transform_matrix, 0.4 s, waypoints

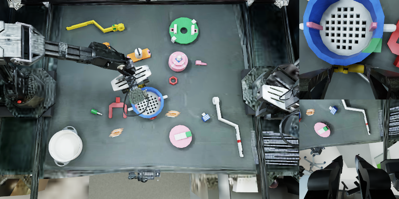R -136 -333 269, -27 26 -93, -29 -94 -18, 21. L 24 44 31, -14 -22 -97, -37 91 -16, 54. Camera -264 -1 990, 24 0 -97, -1 -100 0
right matrix: 0.918 -0.292 -0.267 -0.136 -0.221 -0.939 0.265 -0.333 -0.328 -0.184 -0.926 0.269; gripper: 0.021
left matrix: -0.917 -0.375 -0.137 0.024 -0.341 0.914 -0.220 0.044 0.207 -0.155 -0.966 0.031; gripper: 0.054

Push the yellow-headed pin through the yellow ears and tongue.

right matrix: 0.925 -0.286 -0.249 -0.141 -0.229 -0.944 0.236 -0.331 -0.302 -0.161 -0.939 0.260
left matrix: -0.967 -0.177 -0.183 0.053 -0.139 0.969 -0.205 0.010 0.213 -0.173 -0.962 0.039; gripper: 0.013
